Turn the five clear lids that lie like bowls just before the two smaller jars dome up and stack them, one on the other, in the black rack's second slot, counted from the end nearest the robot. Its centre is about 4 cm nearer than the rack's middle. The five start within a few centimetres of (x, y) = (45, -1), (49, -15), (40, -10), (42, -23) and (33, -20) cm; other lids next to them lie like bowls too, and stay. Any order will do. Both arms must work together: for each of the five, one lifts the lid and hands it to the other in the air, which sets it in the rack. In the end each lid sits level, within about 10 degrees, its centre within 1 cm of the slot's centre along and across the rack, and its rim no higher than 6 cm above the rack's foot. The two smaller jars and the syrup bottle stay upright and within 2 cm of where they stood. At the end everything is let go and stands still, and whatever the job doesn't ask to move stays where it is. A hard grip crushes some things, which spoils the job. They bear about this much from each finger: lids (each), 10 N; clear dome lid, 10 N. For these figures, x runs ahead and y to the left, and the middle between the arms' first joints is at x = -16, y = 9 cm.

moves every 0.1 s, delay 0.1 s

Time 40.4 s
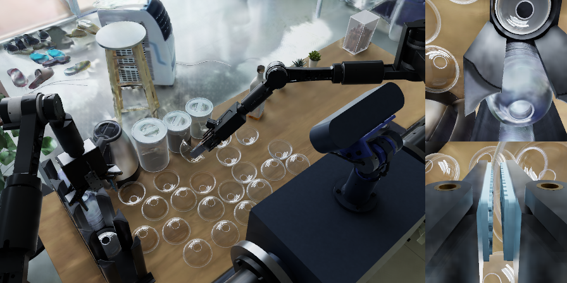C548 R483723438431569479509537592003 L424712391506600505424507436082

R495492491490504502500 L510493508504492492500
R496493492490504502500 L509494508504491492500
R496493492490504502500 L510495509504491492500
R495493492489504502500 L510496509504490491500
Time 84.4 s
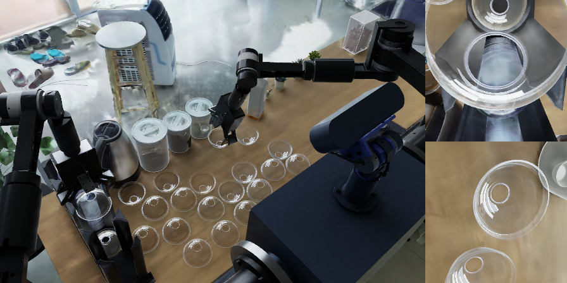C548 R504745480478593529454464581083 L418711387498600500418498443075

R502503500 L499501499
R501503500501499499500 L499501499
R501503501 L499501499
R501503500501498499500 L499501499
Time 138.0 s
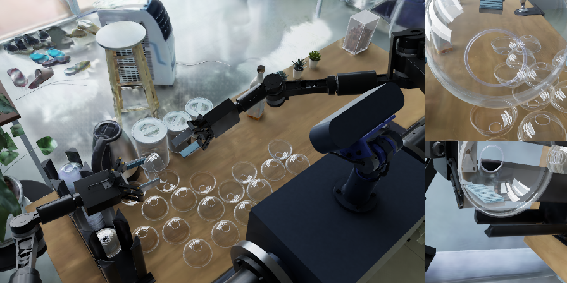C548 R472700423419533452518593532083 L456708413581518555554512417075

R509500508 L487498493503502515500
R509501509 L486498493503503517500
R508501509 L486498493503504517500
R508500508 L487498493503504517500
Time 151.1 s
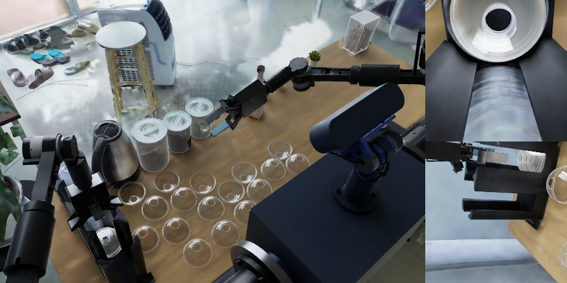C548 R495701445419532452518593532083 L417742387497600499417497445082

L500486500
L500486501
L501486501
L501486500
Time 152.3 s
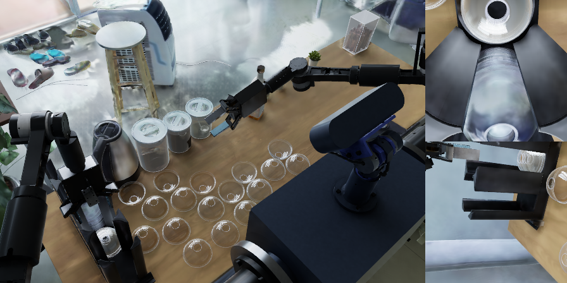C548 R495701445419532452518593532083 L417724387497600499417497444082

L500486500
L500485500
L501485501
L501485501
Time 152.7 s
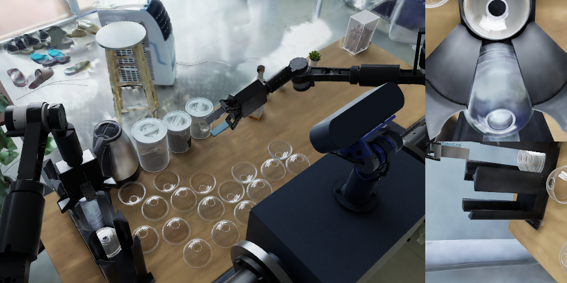C548 R495701445419532452518593532083 L417718387497600499417497444082

L500486500
L500493500
hold
hold
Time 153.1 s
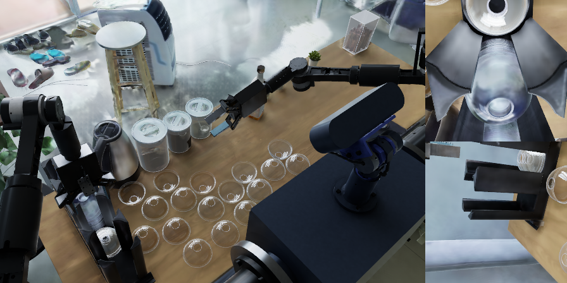C548 R495701445419532452518593532083 L417714387497600500417497444082

hold
hold
hold
hold
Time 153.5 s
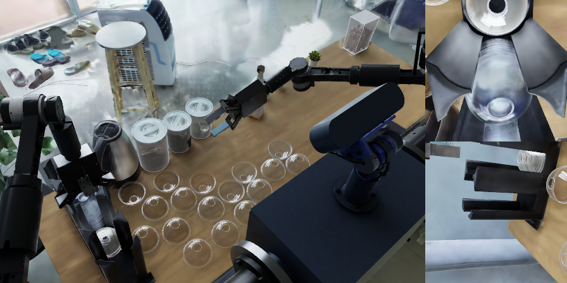C548 R495701445419532452518593532083 L417714387497600500417497444082

hold
hold
hold
hold
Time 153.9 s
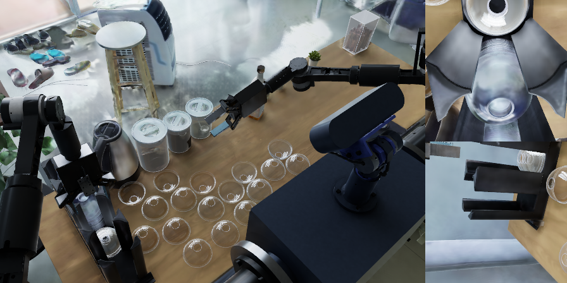C548 R495701445419532452518593532083 L417714387497600500417497444082

hold
hold
hold
hold
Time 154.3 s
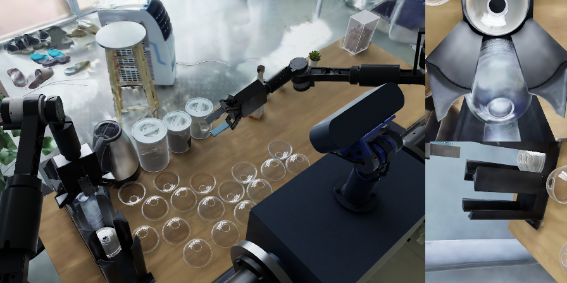C548 R495701445419532452518593532083 L417714387497600500417497444082

done
